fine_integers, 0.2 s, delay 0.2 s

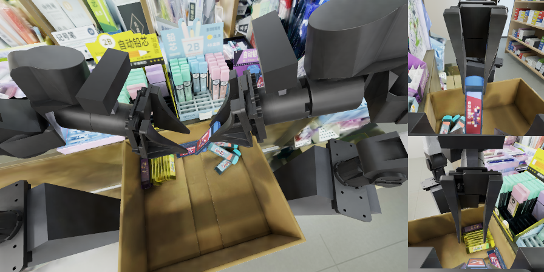R 99 -71 268, 17 89 -42, 98 -19 -2, 27. L 104 -4 240, -18 -95 -23, -98 18 4, 44. Camera -42 -28 519, 48 -7 -88, -14 -99 0
9891,-7068,26759,-16955,-13750,-10633,2746,10387,-438,23961,12474,-14496,9352,4372

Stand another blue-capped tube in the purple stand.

11742,-10718,32661,-19028,-11788,-11348,1686,11924,731,20650,14668,-16164,9829,2587
